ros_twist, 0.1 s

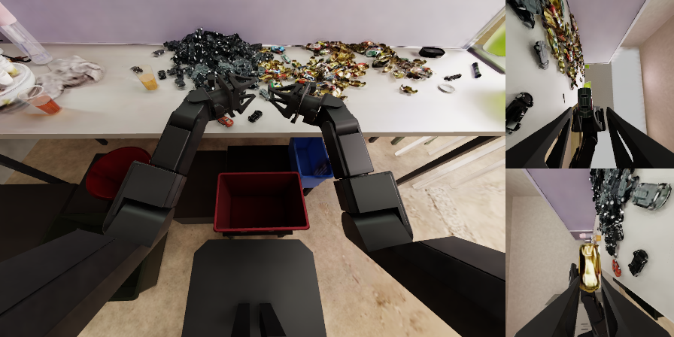R 648 -45 108, 47 88 -3, -2 -2 -100, 30. L 663 21 118, 52 -86 0, -3 -1 100, 50. Base. Camera 217 27 424, 49 -2 -87, 0 -100 2

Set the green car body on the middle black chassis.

right_twist: {linear: {x: 0.003, y: -0.004, z: 0.004}, angular: {x: 0.02, y: -0.01, z: -0.03}}
right_gripper: {position: 0.027}
left_twist: {linear: {x: 0.004, y: -0.026, z: 0.005}, angular: {x: -0.05, y: 0.00, z: 0.01}}
left_gripper: {position: 0.052}
cmd_vel: {linear: {x: 0.000, y: 0.000}, angular: {z: 0.00}}
